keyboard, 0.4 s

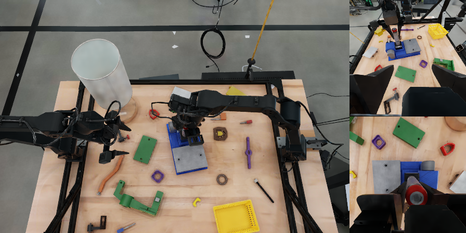R 36 920 343, -23 97 -6, -21 1 98, 26. L -182 836 269, 76 65 -1, -3 2 -100, 80. Camera 1049, -1 92 40, 100 1 0

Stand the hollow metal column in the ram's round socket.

R> d1 f1 w1 x26
